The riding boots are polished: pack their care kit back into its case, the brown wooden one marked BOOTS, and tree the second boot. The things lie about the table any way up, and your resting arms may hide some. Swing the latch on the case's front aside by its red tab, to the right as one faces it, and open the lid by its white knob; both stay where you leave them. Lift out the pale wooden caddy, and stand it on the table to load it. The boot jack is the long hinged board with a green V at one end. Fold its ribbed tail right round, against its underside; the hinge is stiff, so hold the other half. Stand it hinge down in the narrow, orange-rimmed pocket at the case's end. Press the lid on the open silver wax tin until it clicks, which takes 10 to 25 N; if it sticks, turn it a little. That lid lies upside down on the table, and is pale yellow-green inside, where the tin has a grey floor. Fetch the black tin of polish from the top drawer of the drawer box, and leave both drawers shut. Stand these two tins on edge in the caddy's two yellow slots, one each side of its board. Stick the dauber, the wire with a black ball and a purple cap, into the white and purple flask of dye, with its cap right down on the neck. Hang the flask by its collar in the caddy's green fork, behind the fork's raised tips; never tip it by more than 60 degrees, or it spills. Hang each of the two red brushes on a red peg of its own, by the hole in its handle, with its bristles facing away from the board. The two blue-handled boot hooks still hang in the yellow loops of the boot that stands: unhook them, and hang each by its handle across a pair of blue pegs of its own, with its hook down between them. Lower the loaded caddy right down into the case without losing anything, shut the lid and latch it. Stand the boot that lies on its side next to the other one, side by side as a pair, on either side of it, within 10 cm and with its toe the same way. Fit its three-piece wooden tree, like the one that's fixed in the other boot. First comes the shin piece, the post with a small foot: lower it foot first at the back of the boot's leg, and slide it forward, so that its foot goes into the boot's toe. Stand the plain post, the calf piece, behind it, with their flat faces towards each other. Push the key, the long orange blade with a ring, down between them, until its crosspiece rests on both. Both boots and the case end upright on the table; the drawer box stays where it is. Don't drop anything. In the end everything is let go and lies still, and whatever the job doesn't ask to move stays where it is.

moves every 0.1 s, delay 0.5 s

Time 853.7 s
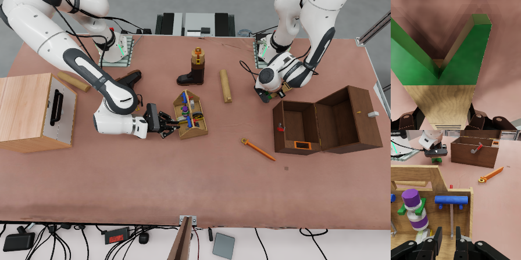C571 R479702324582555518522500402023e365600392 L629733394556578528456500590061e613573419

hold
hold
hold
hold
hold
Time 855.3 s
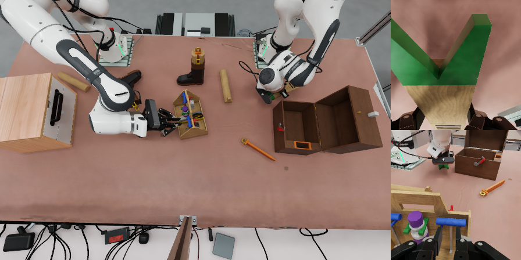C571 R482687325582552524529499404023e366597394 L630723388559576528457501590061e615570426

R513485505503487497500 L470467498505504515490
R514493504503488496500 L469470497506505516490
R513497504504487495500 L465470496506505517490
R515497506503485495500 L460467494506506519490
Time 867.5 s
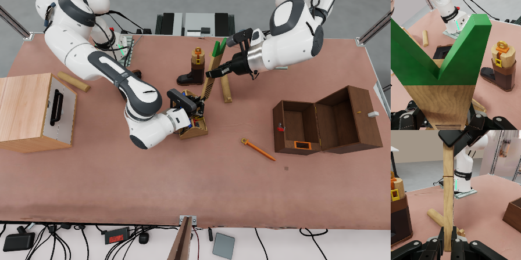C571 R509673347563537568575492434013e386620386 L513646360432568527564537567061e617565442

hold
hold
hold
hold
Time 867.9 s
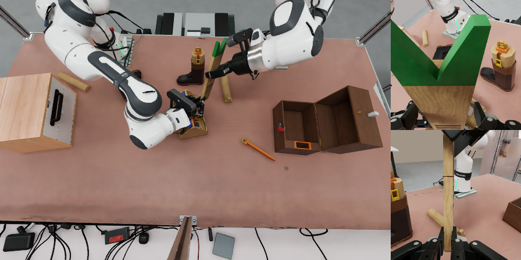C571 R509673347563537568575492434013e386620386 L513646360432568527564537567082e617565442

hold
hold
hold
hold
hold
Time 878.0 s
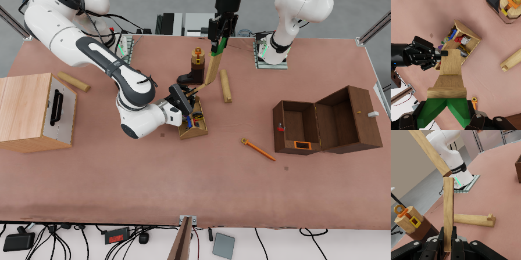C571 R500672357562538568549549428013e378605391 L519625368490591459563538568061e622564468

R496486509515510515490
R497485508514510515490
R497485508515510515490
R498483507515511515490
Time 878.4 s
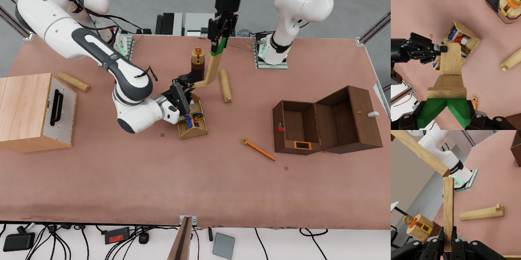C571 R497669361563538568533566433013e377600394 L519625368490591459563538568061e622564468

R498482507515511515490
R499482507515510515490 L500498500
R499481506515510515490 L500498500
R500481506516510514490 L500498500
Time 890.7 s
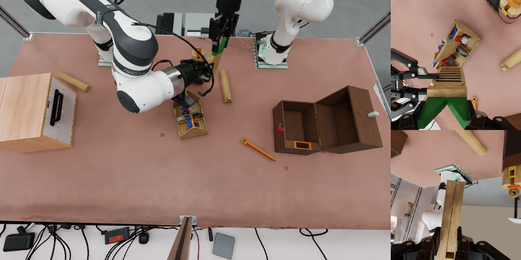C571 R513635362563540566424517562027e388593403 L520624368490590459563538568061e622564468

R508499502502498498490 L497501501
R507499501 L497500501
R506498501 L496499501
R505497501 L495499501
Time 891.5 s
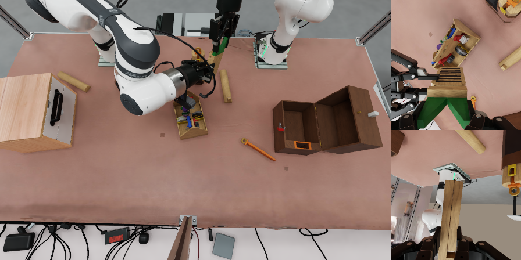C571 R514636362562538568423515562026e390595402 L521625368491591459563537568061e622564468

R503497502 L495499500
R503497502 L495499500
R503497502 L495499500
R503497502 L495499500
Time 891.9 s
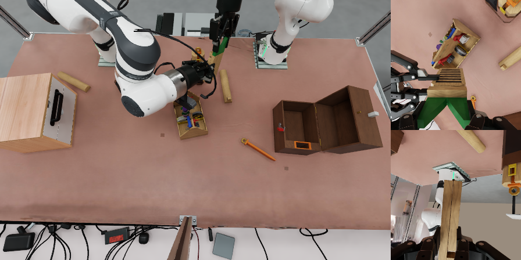C571 R515636362562538569423515562026e390596401 L520625368491591459563537568061e622564468

R503497502 L495499500
R503497502500501500524 L495499500
R503497502500501500524 L495499500
R503497502500501500524 L495499500
R502497500500501500516 L498501501
R499497494 L501505501
R496497490500503499500 L503507501
R496498490 L503506501
R497499493 L503505501
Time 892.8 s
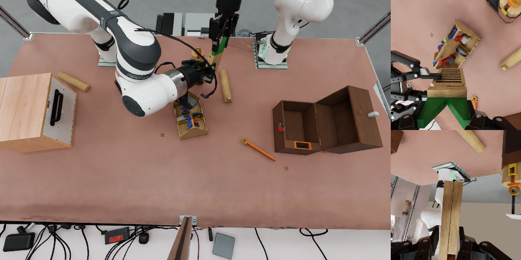C571 R515636363562538569422515561039e390596401 L519624368490590458563538568061e622564468

R498499497 L503503501
L503501502
R501500503 L503501502
R501501503 L503500502
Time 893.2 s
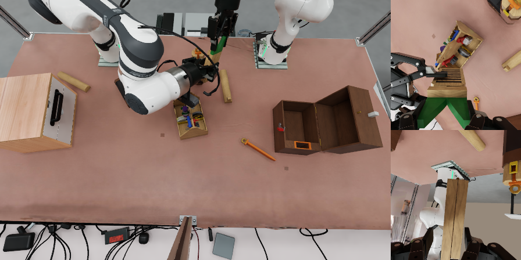C571 R516635364561538569422515561049e391596402 L518624368489590458563539567061e622564468

R500501503 L503500502
R500501503 L503499501
R500501503 L502499501
R500501502 L502499501
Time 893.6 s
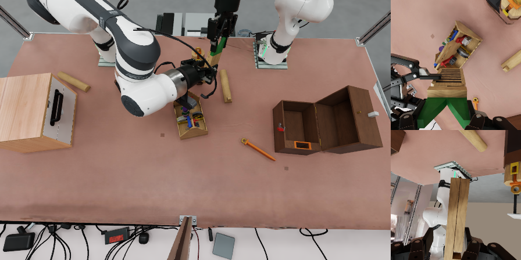C571 R515635362563537568423515562049e390596401 L519625367489590459563538567061e622564468

L502499501
L502499501
R498499500 L502499501
R498499500 L502499501
R498499500 L502499501
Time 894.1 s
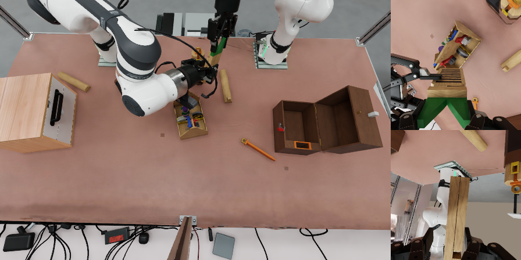C571 R516635362563537568423515562049e390596401 L519625368490591459563538568061e622564468

R498499500 L502499501
L502499501
hold
hold
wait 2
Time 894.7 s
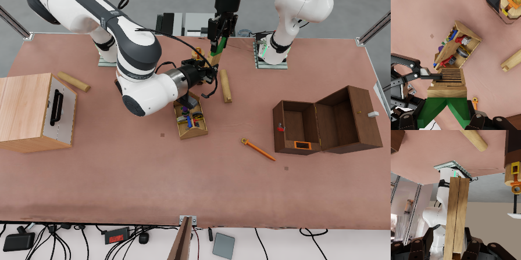C571 R516635362563537568423515562049e390596401 L519625368490591459563538568061e622564468

hold
hold
hold
R492496492
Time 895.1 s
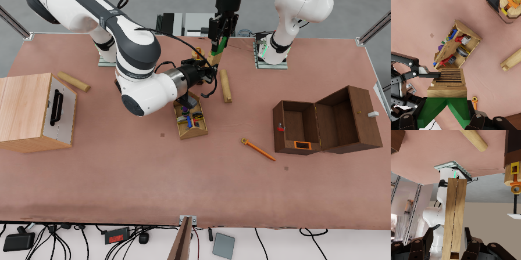C571 R515635362563537568423515562049e390595402 L519625368490590458563538568061e622564468

R485491483
R475486475499500501500
R468482470
R469483471
R464489476496498506500 L503498494501497501490
R460496480493499511500 L507497488502494502490
R463501486492499513500 L507496486503492502490
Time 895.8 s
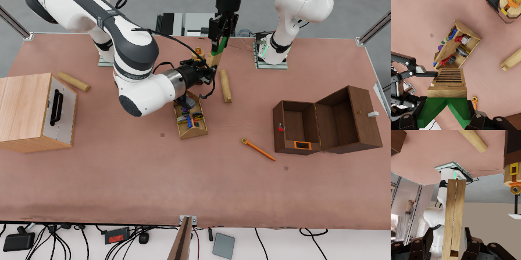C571 R514634360564537567424516563049e389595401 L519625368490590458563538568061e622564468

R459502489490499515500 L510495481504489503490
R454502491489500516500 L511494476505486504490
R449504491489500517500 L511494471506484505490
R457505494492500514500 L506496475506487504490
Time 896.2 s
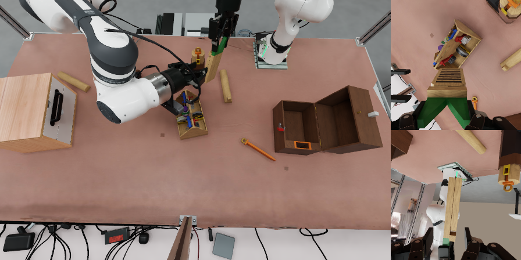C571 R504629353565538566425518563049e385595400 L520624367490590459563538568061e622564468

R455507495492500514500 L505499474507487505490
R453509495491500514500 L505501473508486505490
R448510494490500515500 L507502471509484506490
R456508496492500512500 L503502476508487505490
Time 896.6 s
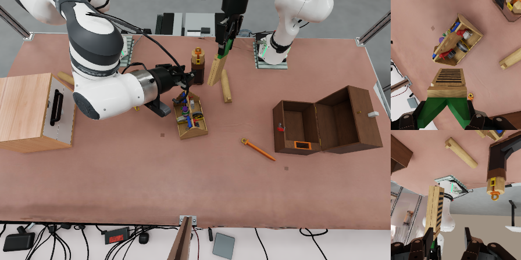C571 R493628348561549562423517562049e383591402 L525623363492591459555538575061e623564468

R454506496492500512500 L504502476508486506490
R451507495491499513500 L505503475508485506490
R446508494490499514500 L508503473509484507490
R456506495492499511500 L504503478508487506490
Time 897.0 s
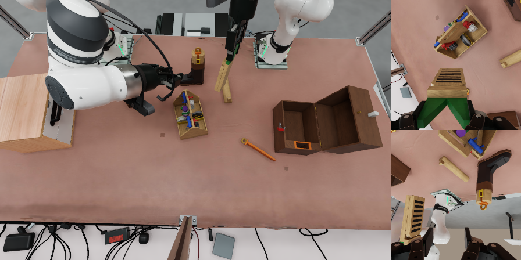C571 R482628346556560557422514562049e379586407 L531622356495592462544536582061e621564465

R455505495491499511500 L505504477508486507490
R452506494491499512500 L506505477508485507490
R446507493490500513500 L510505475509483507490
R456505494492500511500 L506505479508487507490
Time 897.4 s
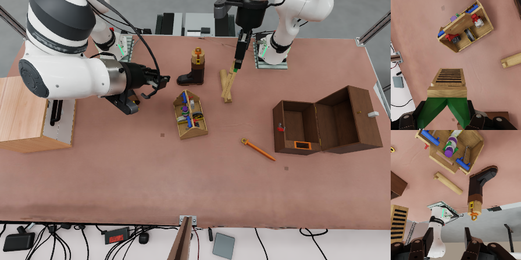C571 R470629344551569551422512562049e376581411 L536622349498594465531534589061e620563461

R455506494492500511500 L508506476508485507490
R453507493491500511500 L512507474508483508490
R455508492491500511500 L512507475508483507490
R459508492492500509500 L517509472509481507490
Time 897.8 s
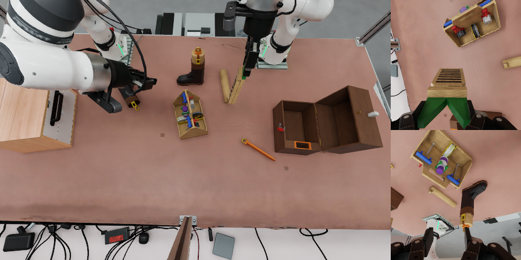C571 R459630341545577545422510561049e374577416 L542623343500595468517531593061e619563457

R465507492493500508500 L519510470509479508490
R473506493494500507500 L515509473509481508490
R481505494495500505500 L517511472508481508490
R488503494496500504500 L519512472508480507490
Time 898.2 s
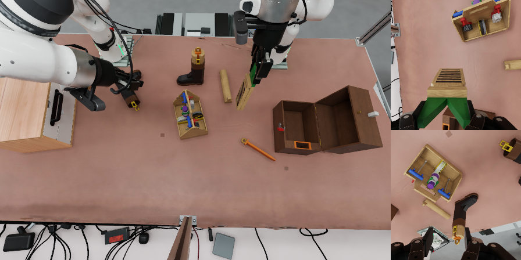C571 R447631340539583539421508561049e372574421 L549624336502596472503528596061e618563453

R491502495497499504500 L516511476508482507490
R492501495497499504500 L519512475508481507490
R492500494497499504500 L521513474508479507490
R493500494497499504500 L518512477507481507490
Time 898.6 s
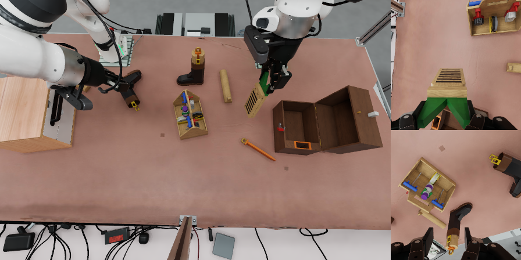C571 R438633339535587535421507561049e371572425 L558626329503597477484523596061e618564448

R495499495498500503500 L521513476507480507490
R498498496 L523514476508479507490
R500498497 L520513479507481507490
R501499498 L523515478507480506490
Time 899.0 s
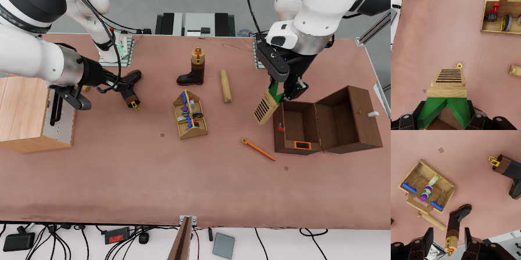C571 R437634339534587535421507561049e370572426 L568629323505598482466518592061e618565442

R502499498 L524516478507479506490
R502499498 L522516480507481506490
R502499498 L524517479506480506490
R501500499 L526518479506479506490
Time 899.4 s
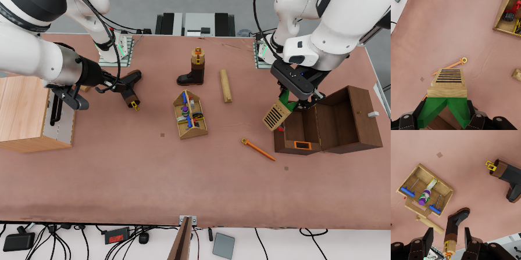C571 R435634338532589533421506561049e370571426 L578632317506599487448514584061e618566437

L523517481506481506490
L525518482506480506490
L527519483506479506490
L524519484506480506490
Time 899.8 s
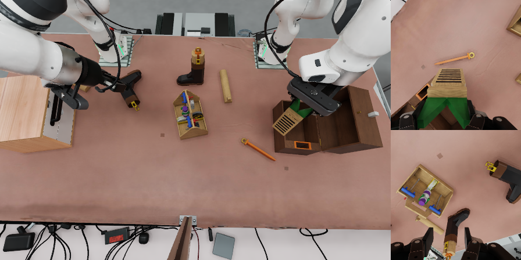C571 R435633338532589533421506561049e371571426 L589636312507599493433510574061e619567432

L526520485506480505490
L528521485506479505490
L526520485505480505490
L527522486505480505490
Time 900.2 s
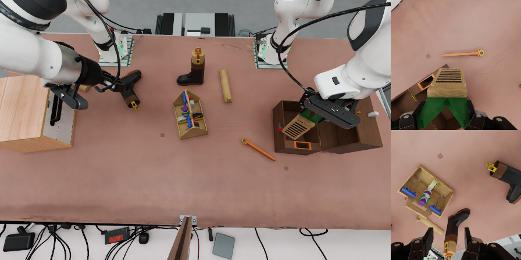C571 R435633338532589532421506561049e371571426 L599639309507600497422508562061e620568428

L529524487505479505490
L527524488505480504490
L526528489505481504490
L523530489504482504490
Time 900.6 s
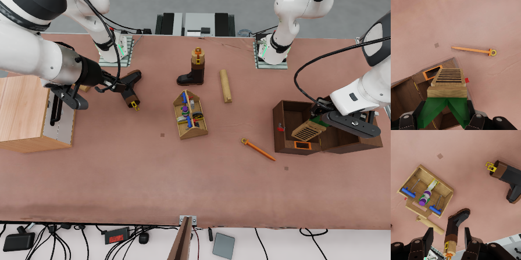C571 R435633338532589533421506561049e371571426 L612645306507600503410506544061e622570423

L518531490504484505490
L509523490503488505490
L501523490501492505490
L494523489500495505490
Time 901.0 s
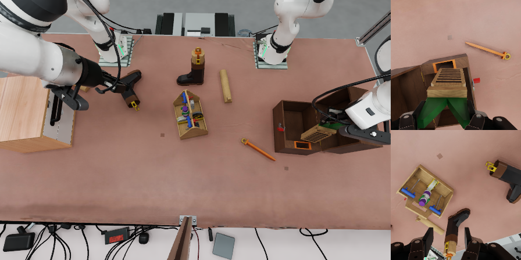C571 R435634338532589533421506561049e371572426 L622649304507600507404505529061e624572419

L491524490500496505490
L491524490499496505490
L491523492499497505490
L492521493499497505490
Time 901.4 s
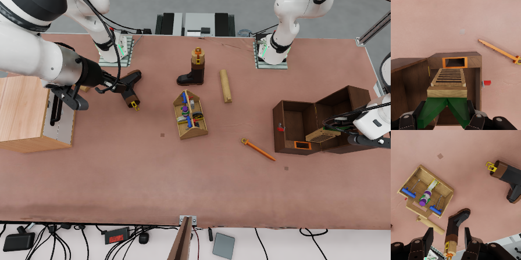C571 R435634337532589533421506561049e371572426 L631656304507599512401505515061e625574415

L492520494499497505490
L492519494499497505490
L492519494499497505490
L491518494499497505490
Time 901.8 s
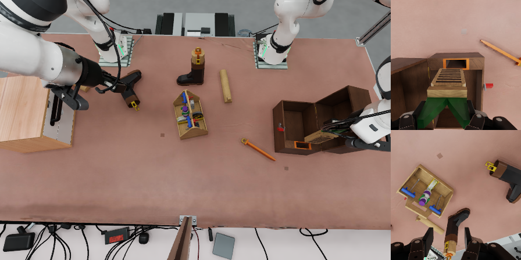C571 R435634338532589533421505561049e371572426 L632661303507599513401505513061e625575413

L491515493499497505490
L491513493499497505490
L491511493499497505490
L491510493499497505490
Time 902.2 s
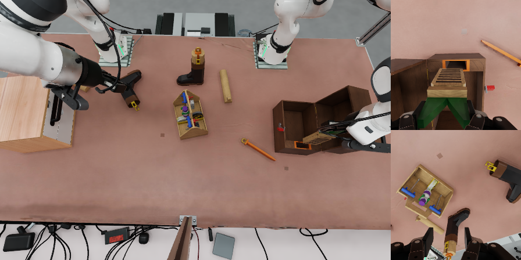C571 R435634338532589533421505561049e371572426 L632664303507599513401505513061e625575412

L492510493499497505490
L492510493499497505490
L494509494499498504490
L497507496
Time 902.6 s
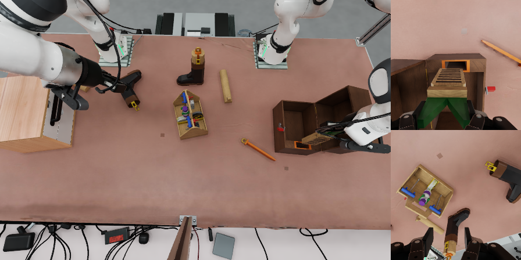C571 R435634338532589533421505561049e371572426 L632666303507599513401505513061e625576412

L498503498
hold
L499497500
L499497500
L499497500
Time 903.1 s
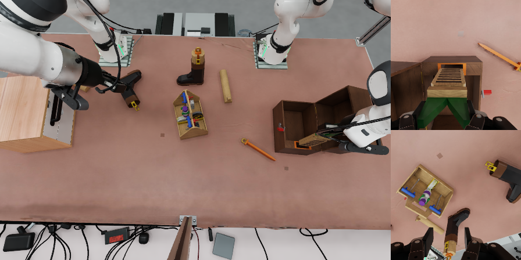C571 R435634338532589533421505561049e371572426 L631668302503599512401502511061e625576411

L500497500
L500497501
L500498501
L500498501
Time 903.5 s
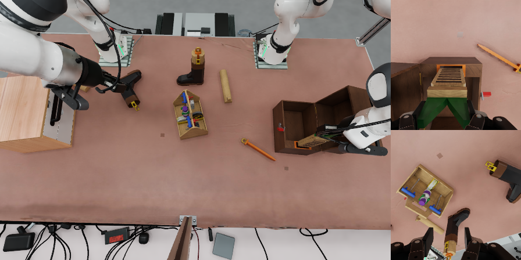C571 R435634338532589533421505561049e371572426 L630669301502599512401501510061e626577411

L500498502
L501499502
L501499502
L501499502
L501499502
L500500502
L500500502
L500500502
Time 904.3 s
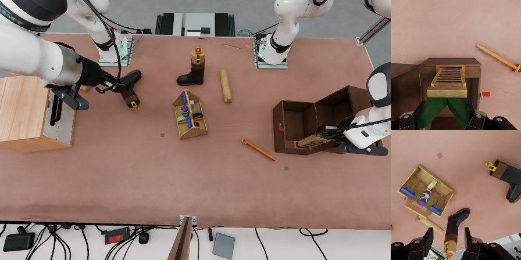C571 R435634338532589533421505561049e371572426 L630669301502599511401501510061e626577411

L500500502
L501503501
L501506501
L501508500
L501508500
L501506499
L501505498
L501504497
L501504497
L501504497
L501504497
L501504497
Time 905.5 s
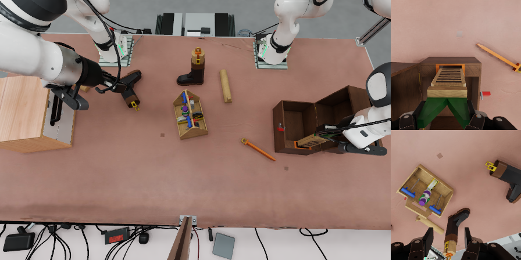C571 R435634338532589533421505561049e371572426 L630669302502599512401500510061e626577411

L501504497
L501503496
L501502497
L501501498
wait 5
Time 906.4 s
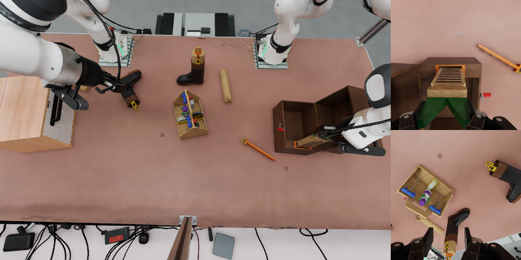C571 R435634338532589533421505561049e371572426 L630670301502599512401500510061e626577410

L500502499
L500504499
L500504499
L500504500
L500503500
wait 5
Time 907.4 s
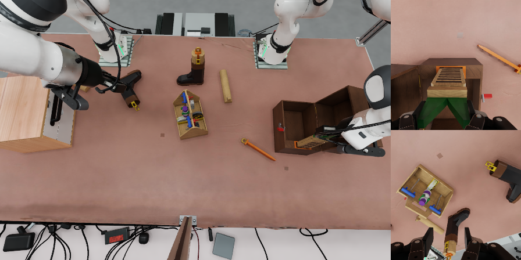C571 R435634338532589533421505561049e371572426 L630671301502599512401501510061e626577410

hold
hold
hold
hold
L499503501
L499506501
L499508501
L500506501
L500504500
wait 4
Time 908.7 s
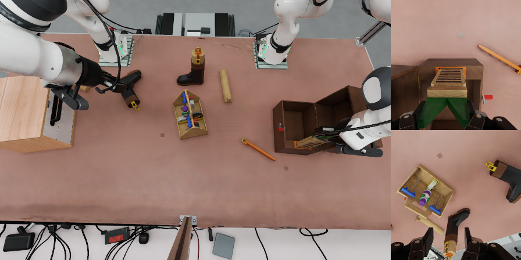C571 R435634338532589533421505561049e371572426 L630673301502599512401501511061e626577410

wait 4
L500510500
L500520500
L499531501
L499538501
L499540501500499500490
L499537501
L499527501
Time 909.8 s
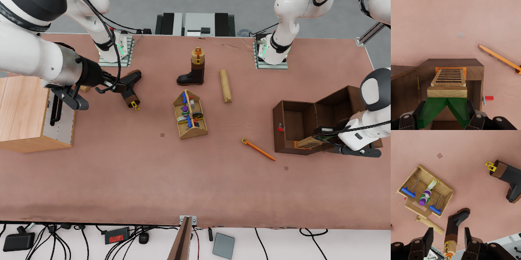C571 R435634338532589533421505561049e371572426 L630675301502599512401501511061e626578409

L498522501
L498517501
L498516501
L498514501
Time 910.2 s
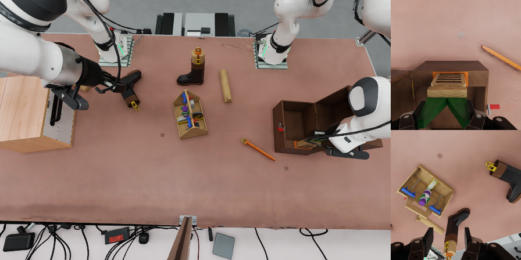C571 R435634338532589533421505561049e371572426 L631685301502599511401501511061e625579407

L498512501
L498511501
L498511501
L498511501
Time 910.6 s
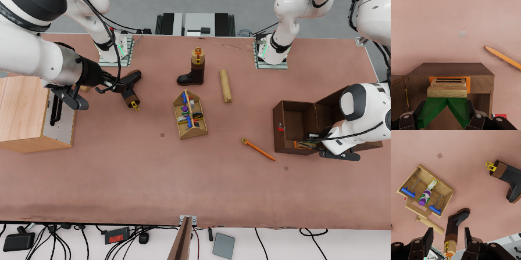C571 R435634338532589533421505561049e371572426 L631692301503599511401502511061e625581405

L498511501
L498508501
L498505501
L498502501
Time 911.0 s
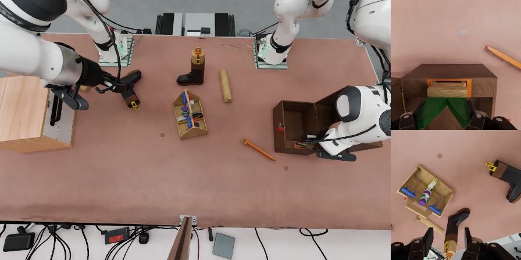C571 R435634338532589533421505561049e371572426 L631696301503599511401502511061e625582404

L498501501
L498501501
L498501501
hold
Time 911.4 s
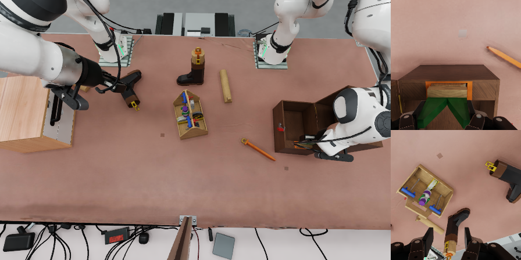C571 R435634338532589533421505561049e371572426 L631698301503599511401502511061e625582403

hold
L499499500500499500516
L499499500500499500516
L500499500500500500516
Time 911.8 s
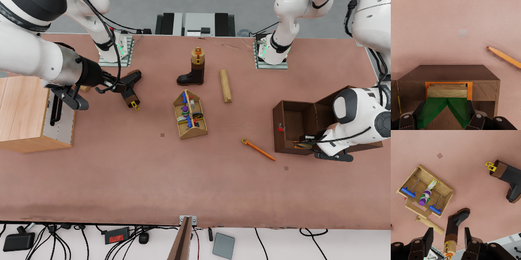C571 R435634338532589533421505561049e371572426 L631699301503599511401501511061e625583403

L500499500500500500511
hold
hold
hold
